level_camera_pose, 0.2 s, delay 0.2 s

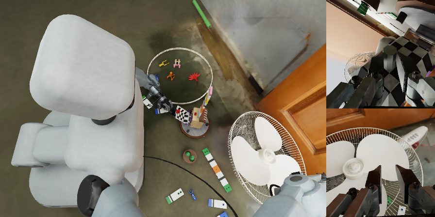R 509 736 3, 57 82 10, 19 0 -98, 21. L 81 1182 436, 62 19 -76, 59 53 61, 16. Camera 1290, 0 93 38, 100 0 0
R627684251557582510519500402021 L520796359562519424559553561016

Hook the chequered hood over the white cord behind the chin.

R627684251557582510518500402020 L523798359559521422562551560000
